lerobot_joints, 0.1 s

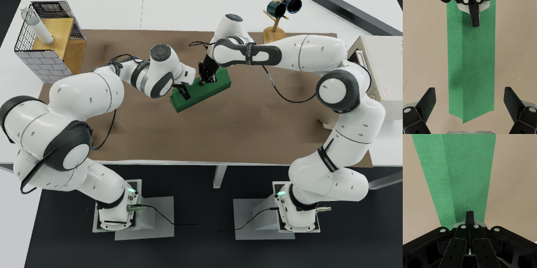R joints -16 33 57 -103 -5 125 99, 489 26 107, -20 35 -92, -87 -50 0, 0. L joints -30 -9 -9 -140 0 148 25, 443 115 123, 23 -13 -96, -86 -50 -14, 88. Camera -203 21 1079, 40 0 -92, 1 -100 0
{"right_j1.pos": -16.0, "right_j2.pos": 33.2, "right_j3.pos": 57.4, "right_j4.pos": -102.6, "right_j5.pos": -4.6, "right_j6.pos": 124.8, "right_j7.pos": 99.4, "right_grip.pos": 0, "left_j1.pos": -29.8, "left_j2.pos": -9.5, "left_j3.pos": -8.9, "left_j4.pos": -140.4, "left_j5.pos": 0.4, "left_j6.pos": 148.0, "left_j7.pos": 25.5, "left_grip.pos": 100}

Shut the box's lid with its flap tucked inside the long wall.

{"right_j1.pos": -16.2, "right_j2.pos": 33.2, "right_j3.pos": 57.5, "right_j4.pos": -102.7, "right_j5.pos": -4.5, "right_j6.pos": 124.8, "right_j7.pos": 99.2, "right_grip.pos": 0, "left_j1.pos": -29.5, "left_j2.pos": -5.5, "left_j3.pos": -9.2, "left_j4.pos": -141.8, "left_j5.pos": 1.4, "left_j6.pos": 153.8, "left_j7.pos": 24.7, "left_grip.pos": 100}
